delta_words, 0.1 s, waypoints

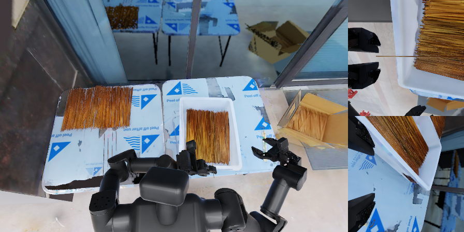R 511 1107 403, -43 59 69, 85 -1 53, 82. L 210 1080 216, 60 80 -5, 80 -60 11, 22. Camera 1288, 1 88 47, 100 -1 0

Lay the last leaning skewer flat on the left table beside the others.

L right 17 down 28 near 2 tipaway 0 close 1
